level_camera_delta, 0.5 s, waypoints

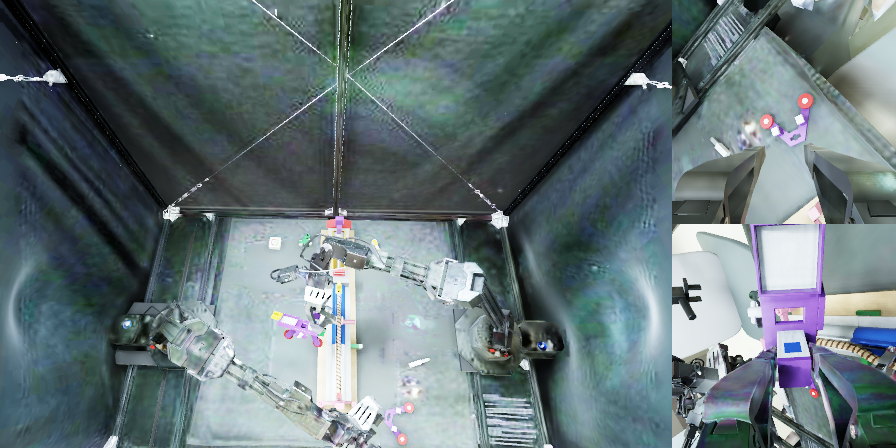R -32 984 216, -18 71 -68, 19 71 68, 22. L 130 1080 -29, 66 75 -5, -56 44 -70, 33. Camera 1216, 2 89 45, 100 -2 0

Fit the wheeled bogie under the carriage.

R500500500500500500478 L524580496442466505499
